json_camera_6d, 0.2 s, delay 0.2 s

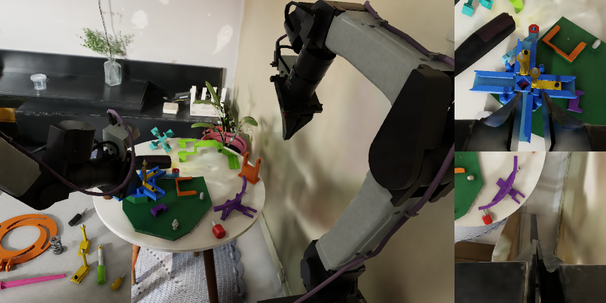R 125 -41 675, -19 52 83, 97 -4 24, 1. L -215 64 739, 48 -8 87, 82 39 -41, 23. Camera 560, 11 -83 -55
{"right": {"position": [0.125, -0.041, 0.675], "rotation": [-0.156, -0.854, 0.497, 0.970, -0.036, 0.241], "gripper": 0.001}, "left": {"position": [-0.215, 0.064, 0.739], "rotation": [0.310, -0.916, -0.257, 0.822, 0.393, -0.411], "gripper": 0.023}}

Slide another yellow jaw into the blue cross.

{"right": {"position": [0.125, -0.041, 0.675], "rotation": [-0.157, -0.853, 0.497, 0.970, -0.038, 0.241], "gripper": 0.002}, "left": {"position": [-0.228, 0.046, 0.658], "rotation": [0.208, -0.954, -0.217, 0.948, 0.251, -0.198], "gripper": 0.023}}
